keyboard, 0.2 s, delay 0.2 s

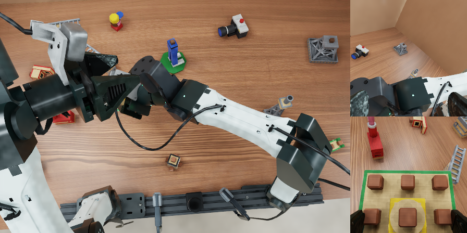R -149 691 289, -74 61 28, 23 -15 96, 77. L -92 400 207, 82 28 50, 57 -42 -70, 63. Camera 883, -1 95 31, 100 1 0

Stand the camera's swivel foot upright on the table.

R> a10 f27 w6 k2 q3 l2 x16
